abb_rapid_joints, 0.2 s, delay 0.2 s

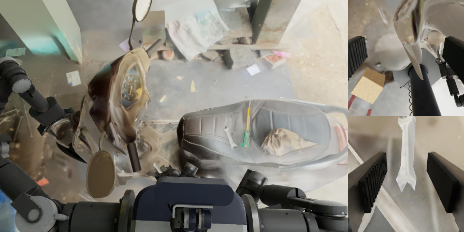R joints -74 108 33 -35 -5 28 25, 333 131 23, 34 38 -86, 64 -76 -8, 43. L joints 3 35 -34 -101 85 -121 93, 345 482 625, 0 0 -100, 65 -76 0, 74. Camera -47 34 1623, 42 2 -91, 4 -100 0
T_ROB_R: MoveAbsJ [-74.3,108.0,32.8,-34.9,-5.3,28.5,24.8], vmax, fine, tool0;
T_ROB_R: g_MoveTo 42.6;
T_ROB_L: MoveAbsJ [2.6,35.0,-34.0,-100.6,85.3,-121.2,92.9], vmax, fine, tool0;
T_ROB_L: g_MoveTo 74.4;

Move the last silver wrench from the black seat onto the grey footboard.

T_ROB_R: MoveAbsJ [-75.1,105.5,31.1,-43.8,-3.7,34.6,24.8], vmax, fine, tool0;
T_ROB_R: g_MoveTo 44.2;
